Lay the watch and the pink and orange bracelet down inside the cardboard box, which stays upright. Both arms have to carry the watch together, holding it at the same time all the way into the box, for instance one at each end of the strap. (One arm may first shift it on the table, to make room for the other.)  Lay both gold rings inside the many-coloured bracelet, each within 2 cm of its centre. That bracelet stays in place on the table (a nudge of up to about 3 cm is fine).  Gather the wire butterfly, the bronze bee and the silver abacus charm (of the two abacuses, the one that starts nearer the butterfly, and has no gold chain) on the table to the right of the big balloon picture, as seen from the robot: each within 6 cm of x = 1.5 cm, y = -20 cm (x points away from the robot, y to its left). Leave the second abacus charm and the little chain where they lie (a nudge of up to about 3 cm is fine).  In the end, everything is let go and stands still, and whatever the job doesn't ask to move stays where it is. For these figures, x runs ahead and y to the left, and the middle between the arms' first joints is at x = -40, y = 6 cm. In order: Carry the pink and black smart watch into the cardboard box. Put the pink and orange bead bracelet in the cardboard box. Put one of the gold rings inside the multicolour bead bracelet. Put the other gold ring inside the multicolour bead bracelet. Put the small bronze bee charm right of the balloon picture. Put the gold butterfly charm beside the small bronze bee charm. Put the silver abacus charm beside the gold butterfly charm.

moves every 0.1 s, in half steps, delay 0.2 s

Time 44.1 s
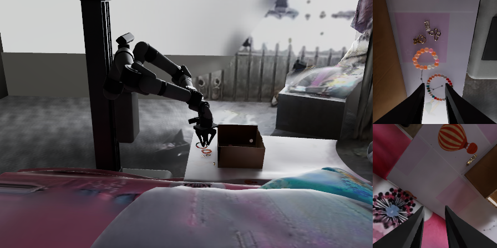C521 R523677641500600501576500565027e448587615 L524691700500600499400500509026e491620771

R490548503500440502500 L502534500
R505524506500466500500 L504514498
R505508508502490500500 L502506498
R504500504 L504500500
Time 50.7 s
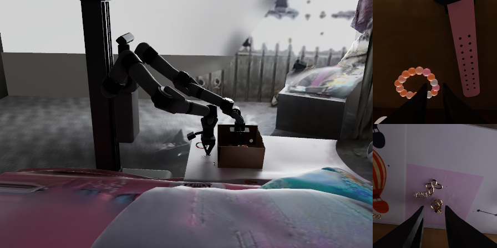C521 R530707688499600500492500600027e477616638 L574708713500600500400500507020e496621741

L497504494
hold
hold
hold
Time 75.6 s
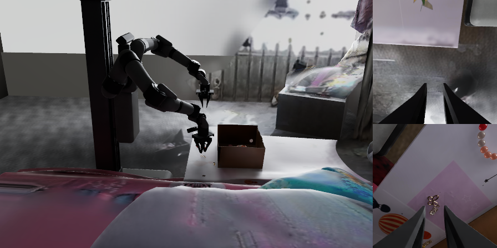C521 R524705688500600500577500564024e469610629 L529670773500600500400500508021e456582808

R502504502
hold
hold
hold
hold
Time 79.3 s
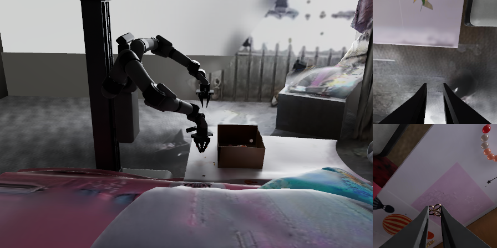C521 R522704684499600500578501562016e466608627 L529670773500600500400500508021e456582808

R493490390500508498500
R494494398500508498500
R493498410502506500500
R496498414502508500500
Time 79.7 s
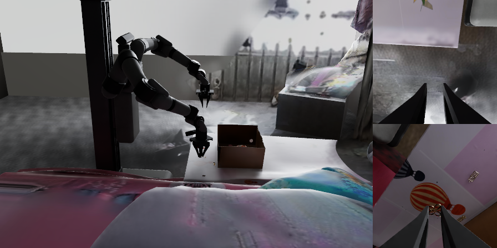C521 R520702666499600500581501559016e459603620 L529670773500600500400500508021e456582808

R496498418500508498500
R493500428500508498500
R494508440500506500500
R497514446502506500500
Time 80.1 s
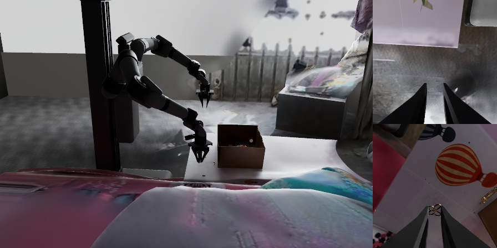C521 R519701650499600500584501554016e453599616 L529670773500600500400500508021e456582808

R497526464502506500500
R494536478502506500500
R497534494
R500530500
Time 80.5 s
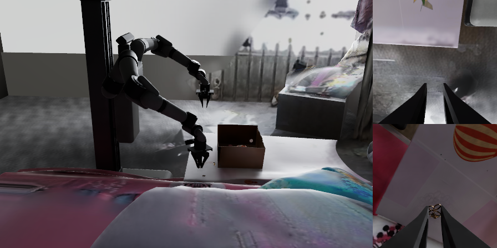C521 R518705639500600500587500549016e451599615 L529670773500600500400500508021e456582808

R505520506
R505514508
R505508506500498500514
R504506504500498498511
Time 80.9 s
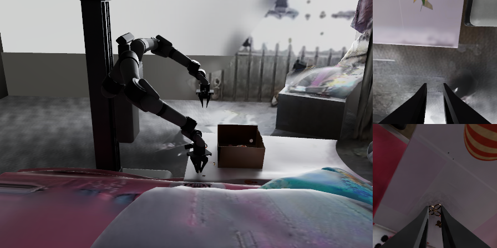C521 R517709639499600500587501549016e451602615 L529670773500600500400500508021e456582808

R503504506502498498506
R501504506
R501490506
R503476506
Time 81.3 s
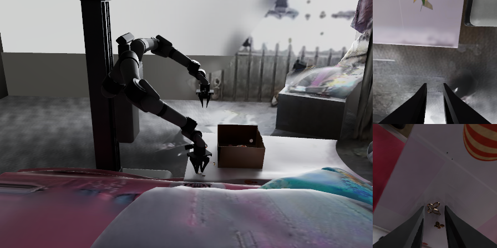C521 R518709639500600500587500549026e452602615 L529670773500600500400500508021e456582808

R505462526500508500500
R508452537498518500500
R515468577500522500492
R518490603500520500492
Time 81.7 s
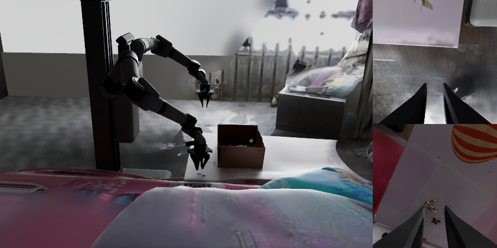C521 R519704642500600500589500545026e452601615 L529670773500600500400500508021e456582808

R518500625502518500500
R515502631504516502500
R513504609502518502500
R512504599502518502500
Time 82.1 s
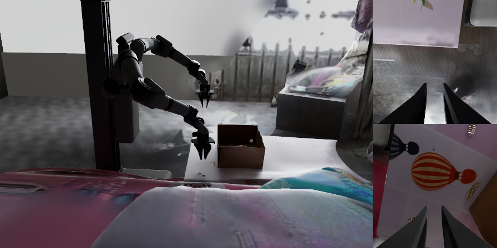C521 R524700663501600499596499528018e459603620 L529670773500600500400500508021e456582808

R510506587502520502500
R512508577502520500500
R505520554502510500500
R501530534
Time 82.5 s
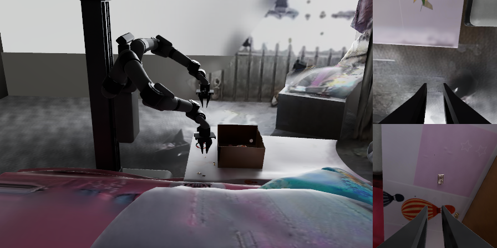C521 R526701679500600499599500513018e467610627 L529670773500600500400500508021e456582808

R501528514
R503520506
R504510504
R502504504
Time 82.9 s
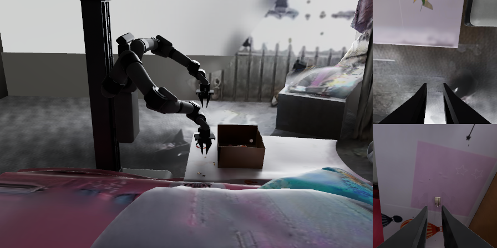C521 R525706683499600500599501512018e470614630 L529670773500600500400500508021e456582808

R502502504
R502502504
R502502504
R502502504
R502502504
hold
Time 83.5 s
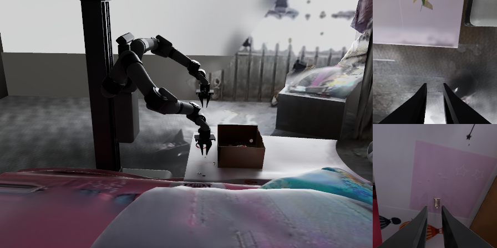C521 R526706683500600500599500512018e470615630 L529670773500600500400500508021e456582808

hold
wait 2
R502508500
R502514502
R500516502
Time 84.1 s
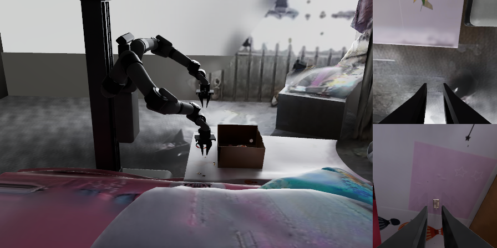C521 R526707683500600500599500512018e470616631 L529670773500600500400500508021e456582808

R500512504
R500508502
R500506502
R500504504
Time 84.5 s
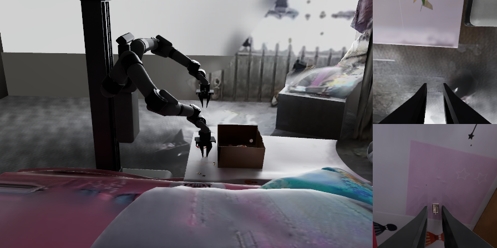C521 R526710683500600499599500511018e470617631 L529670773500600500400500508021e456582808

R500504502
R500504502500500500490
R500504502500500500490
R498504502502500502495
hold
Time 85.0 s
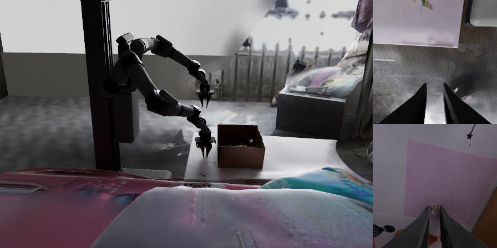C521 R527710683501600499599499511010e471617632 L529670773500600500400500508021e456582808

R496496500
R496486500
R498470500
R500458498
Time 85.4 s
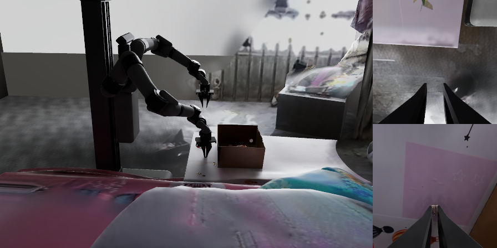C521 R527710684501600500599499512007e471617631 L529670773500600500400500508021e456582808

R503468492
R501486490
R499496492
R500496496
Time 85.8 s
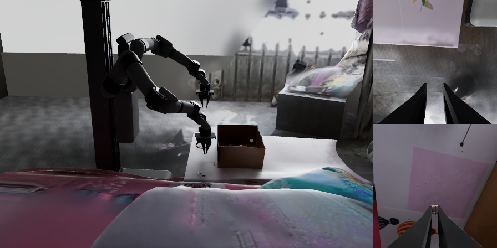C521 R527705685501600501599499513007e470615631 L529670773500600500400500508021e456582808

R500496496
R500496496
R500498496
hold
hold
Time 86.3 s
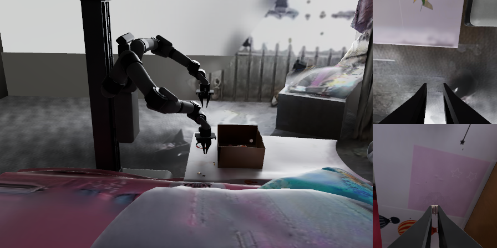C521 R527705684500600501599500512007e470614630 L529670773500600500400500508021e456582808

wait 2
R500492476
R497484450
R496482414
R494484396
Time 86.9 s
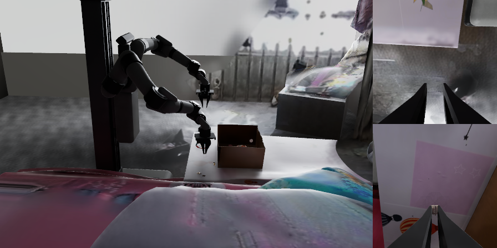C521 R525704680499600501599501512007e468612628 L529670773500600500400500508021e456582808

R492492394
R492496400
R502496413
R508498419
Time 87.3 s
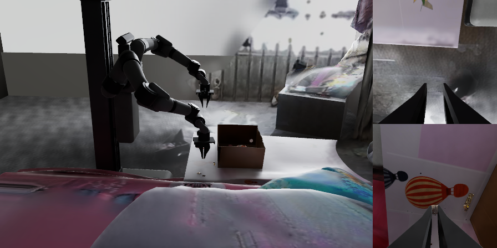C521 R523702660498600500599501512007e460606620 L529670773500600500400500508021e456582808

R513504428
R512508437
R510522457
R505534471
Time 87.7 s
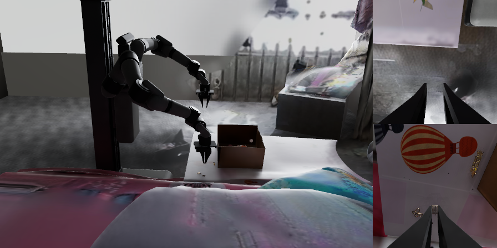C521 R525702646499600501599501511007e455604617 L529670773500600500400500508021e456582808

R503536488
R504532498
R507520509
R507514509
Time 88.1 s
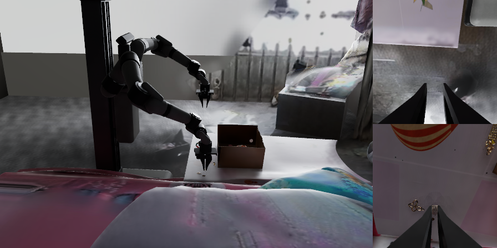C521 R525708640499600500599501510007e455606616 L529670773500600500400500508021e456582808

R507508507500498498509
R507504505500498498509
R507502505500498498506
R504502504
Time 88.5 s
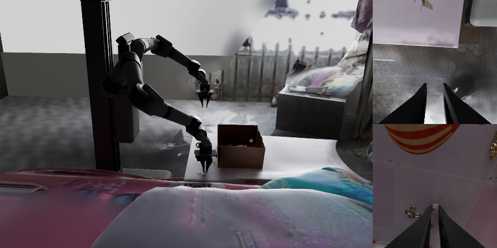C521 R525709641499600500599501511015e455608617 L529670773500600500400500508021e456582808

R504494504
R504484504
R502468502
R500454502
R491440493
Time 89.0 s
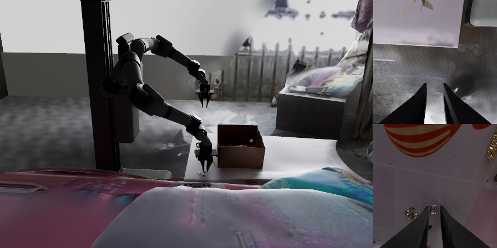C521 R526707643500600501599500512015e455606616 L529670773500600500400500508021e456582808

R479434490
R461428488
R448424483
R454444482
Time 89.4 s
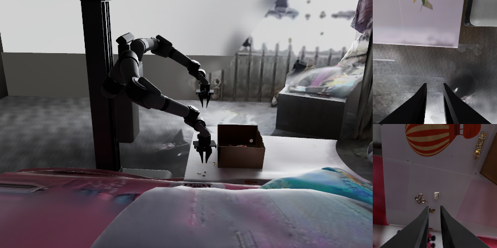C521 R522694643500600501599500512015e450598614 L529670773500600500400500508021e456582808

R470462483
R483484490
R490496497
hold
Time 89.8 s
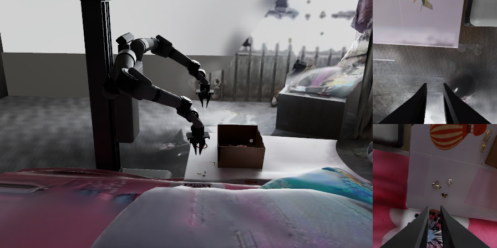C521 R515686641500600500599500512015e443590613 L529670773500600500400500508021e456582808

hold
hold
hold
hold
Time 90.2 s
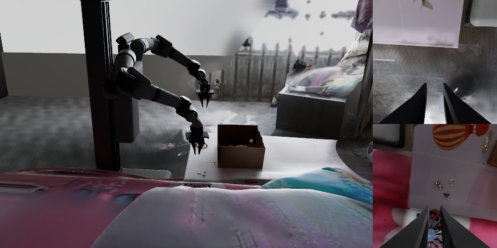C521 R515686641500600500599500512015e442590613 L529670773500600500400500508021e456582808

hold
hold
hold
hold
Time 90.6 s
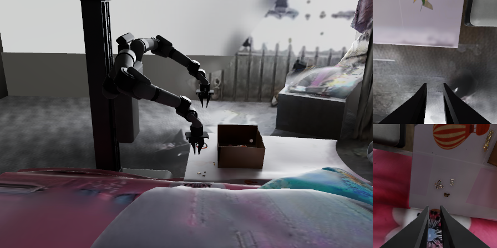C521 R515686641500600500599500512015e442590613 L529670773500600500400500508021e456582808

hold
hold
hold
hold
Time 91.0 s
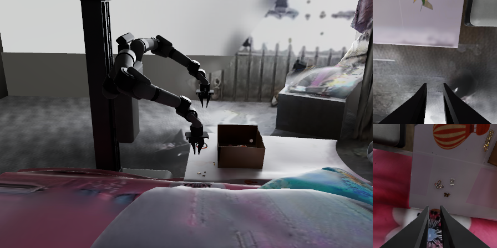C521 R515686641500600500599500512015e442590613 L529670773500600500400500508021e456582808

done
